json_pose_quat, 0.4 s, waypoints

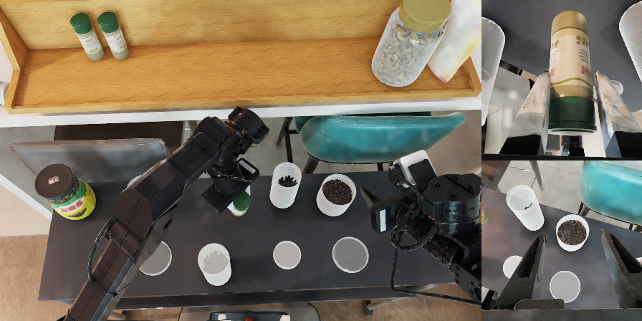R 278 -213 136, 75 32 -58, 39 -92 0, 52. L 306 30 -20, -12 -20 -97, 72 -69 5, 36. Camera 6 15 776, 45 1 -89, 2 -100 -1
{"right": {"position": [0.278, -0.213, 0.136], "rotation": [0.092, -0.872, -0.175, -0.448], "gripper": 0.052}, "left": {"position": [0.306, 0.030, -0.020], "rotation": [0.071, 0.915, 0.384, -0.098], "gripper": 0.036}}

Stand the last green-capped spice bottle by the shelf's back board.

{"right": {"rotation": [0.092, -0.872, -0.175, -0.447]}, "left": {"position": [0.301, 0.026, -0.071], "rotation": [0.085, 0.896, 0.395, -0.182], "gripper": 0.000}}
